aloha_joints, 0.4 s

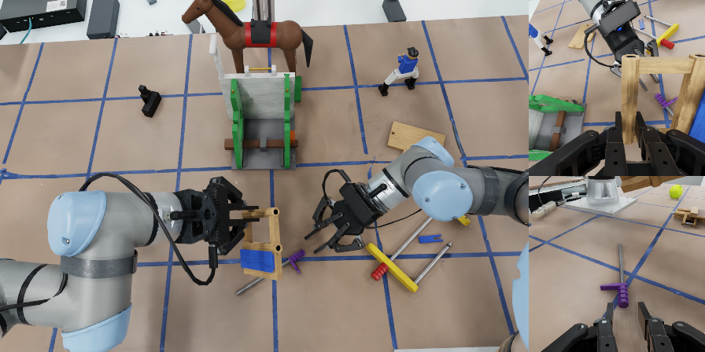R joints 83 -69 126 -104 -47 215, 343 -96 33, -42 74 -53, 87 50 1, 31. L joints -97 -80 -140 -26 53 79, 366 33 188, 24 -64 -73, -96 -3 -29, 16. Camera 175 -20 791, 40 4 -91, -2 -100 -5
[-1.698, -1.399, -2.449, -0.450, 0.924, 1.378, 0.19, 1.454, -1.198, 2.192, -1.818, -0.819, 3.759, 0.35]

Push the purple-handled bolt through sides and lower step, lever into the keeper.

[-1.698, -1.399, -2.449, -0.450, 0.924, 1.378, 0.00, 1.477, -1.181, 2.214, -1.869, -0.802, 3.782, 0.35]
